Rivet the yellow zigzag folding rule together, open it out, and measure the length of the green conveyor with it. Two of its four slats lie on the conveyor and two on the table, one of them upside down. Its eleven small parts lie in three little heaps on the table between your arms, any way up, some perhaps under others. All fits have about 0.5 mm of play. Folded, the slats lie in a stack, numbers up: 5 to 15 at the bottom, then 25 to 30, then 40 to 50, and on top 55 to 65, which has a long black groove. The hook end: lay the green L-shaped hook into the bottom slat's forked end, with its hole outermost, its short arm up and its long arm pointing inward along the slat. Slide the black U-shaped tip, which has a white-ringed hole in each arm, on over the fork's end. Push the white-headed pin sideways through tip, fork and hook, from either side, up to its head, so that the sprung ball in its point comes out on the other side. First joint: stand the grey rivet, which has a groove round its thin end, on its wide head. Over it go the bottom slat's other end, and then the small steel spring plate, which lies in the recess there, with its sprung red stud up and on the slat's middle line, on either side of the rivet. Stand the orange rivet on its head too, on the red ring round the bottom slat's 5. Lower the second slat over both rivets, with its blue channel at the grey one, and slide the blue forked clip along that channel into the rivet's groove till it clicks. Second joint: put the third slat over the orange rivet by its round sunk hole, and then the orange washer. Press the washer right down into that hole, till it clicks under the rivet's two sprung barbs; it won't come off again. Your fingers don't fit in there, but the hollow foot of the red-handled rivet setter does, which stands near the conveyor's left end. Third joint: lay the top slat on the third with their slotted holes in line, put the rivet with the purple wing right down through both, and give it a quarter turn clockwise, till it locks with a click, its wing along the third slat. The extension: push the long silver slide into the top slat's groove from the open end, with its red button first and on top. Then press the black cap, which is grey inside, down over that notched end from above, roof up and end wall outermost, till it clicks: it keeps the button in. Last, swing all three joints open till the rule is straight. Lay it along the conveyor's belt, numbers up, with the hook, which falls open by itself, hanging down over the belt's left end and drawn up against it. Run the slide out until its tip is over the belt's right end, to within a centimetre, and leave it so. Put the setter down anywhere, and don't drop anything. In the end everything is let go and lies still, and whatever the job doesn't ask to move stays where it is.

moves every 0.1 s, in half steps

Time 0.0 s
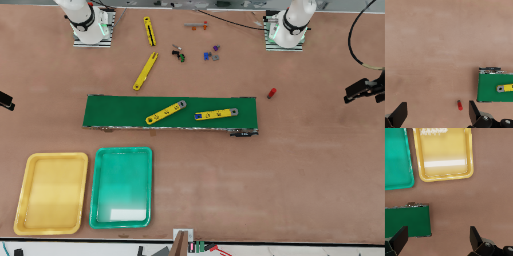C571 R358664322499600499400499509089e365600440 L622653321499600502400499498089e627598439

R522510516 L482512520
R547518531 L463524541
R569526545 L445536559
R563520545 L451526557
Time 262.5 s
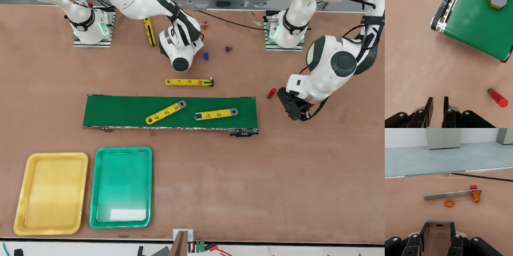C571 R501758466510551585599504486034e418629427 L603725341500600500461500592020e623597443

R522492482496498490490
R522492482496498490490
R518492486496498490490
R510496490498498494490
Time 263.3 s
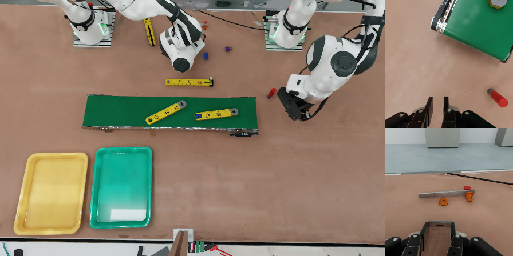C571 R504756464512551585599499486034e418629426 L603725341500600500461500592020e623597443

hold
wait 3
R500506500
R500512498
R500512498
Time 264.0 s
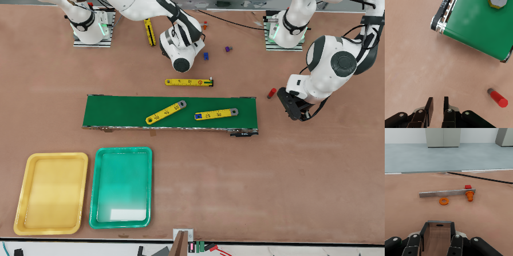C571 R503757464512552585599499486034e418630426 L603725341500600500461500592020e623597443

R500514500
R502514498
R502514498
R502512498
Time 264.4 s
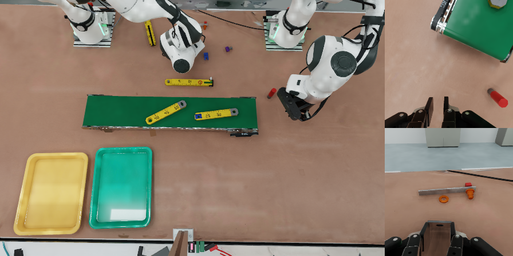C571 R504759464512552585599500486034e418631425 L603725341500600500461500592020e623597443

R500508498
R500504498
hold
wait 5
R498498500
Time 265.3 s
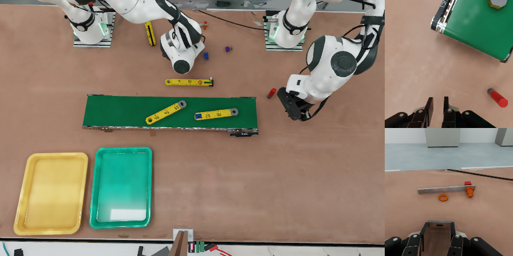C571 R504759464512552585599499486034e419632425 L603725341500600500461500592020e623597443

hold
hold
R498498502500498500514
R498498502500498500510
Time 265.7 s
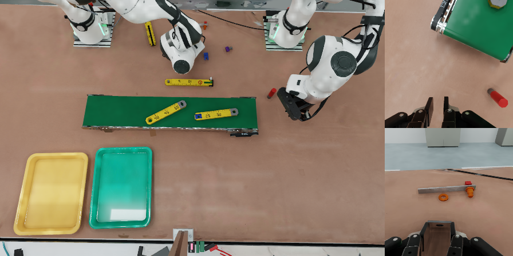C571 R504760464512552585599499486036e419632425 L603725341500600500461500592020e623597443

R498496502500498500510
R498496500500498500505
hold
hold
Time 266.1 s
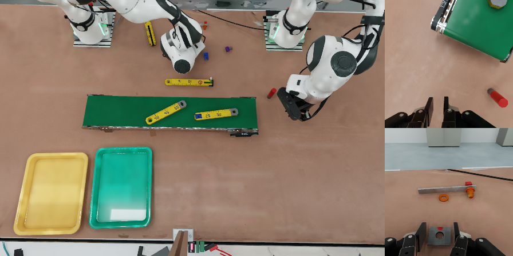C571 R504759464512552585599499487043e419632425 L603725341500600500461500592020e623597443

hold
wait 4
R498490486
R495480470
R493472458
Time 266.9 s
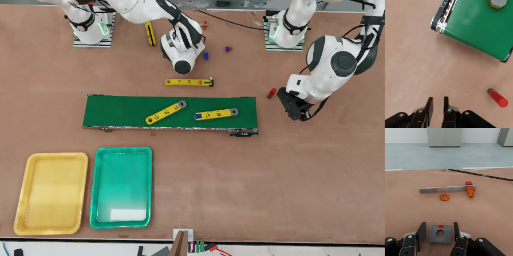C571 R503759462511552585599499488044e418631425 L603725341500600500461500592020e623597443

R493464450
R493470462
R494478478
R496488492
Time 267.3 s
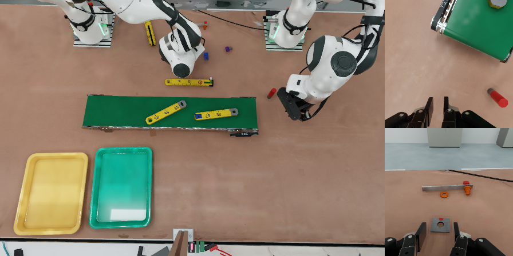C571 R503755456511552585599498488044e417630424 L603725341500600500461500592020e623597443

R496494500
R496498502
R496498502
R496496502
R496496502
R496496502
R496496502
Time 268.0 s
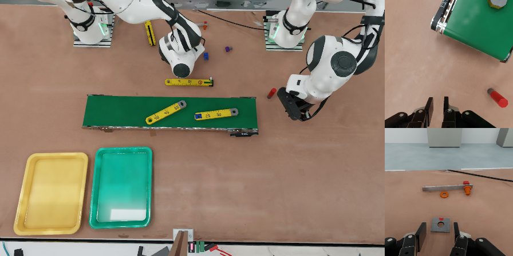C571 R503755456511552585599499488044e417630424 L603725341500600500461500592020e623597443

R496496502
R496498500
hold
hold
